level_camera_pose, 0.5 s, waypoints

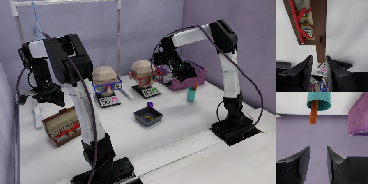R 290 450 986, 54 81 23, -43 3 90, 28. L -335 468 728, 2 100 -2, -73 3 69, 25. Camera 610, 0 49 87, 100 -1 0
R572612496554581523457503590028 L416617432502600498427503569025

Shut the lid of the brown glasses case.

R572609495553581525455502589028 L416617432502600498427503569026
